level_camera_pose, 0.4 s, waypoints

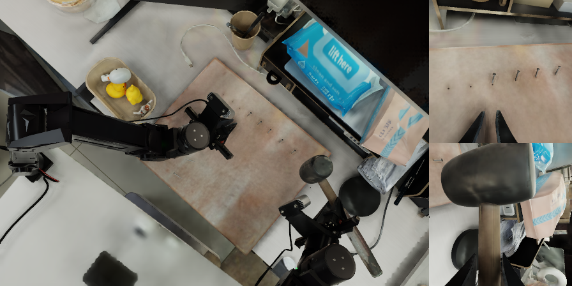R 256 871 26, 42 52 74, 51 -81 29, 20. L 43 985 227, 73 55 40, 60 -25 -76, 12. Camera 1022, 0 98 18, 100 0 0
R564718257542552574551419529020 L511746307573555540560475424012

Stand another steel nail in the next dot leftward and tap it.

R564718257542552574551419529000 L502744300555572542583460460013
